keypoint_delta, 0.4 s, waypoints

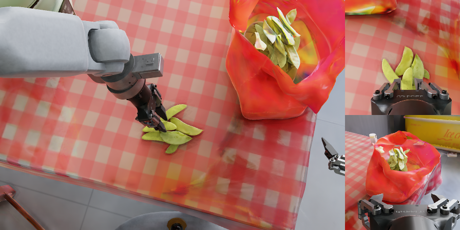R 351 844 205, -22 58 79, 96 1 26, 102. L -18 990 257, 38 89 -24, -7 -23 -97, 30. Camera 1021, 0 96 27, 100 0 0

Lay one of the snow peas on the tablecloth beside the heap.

L500506500500502504500500495
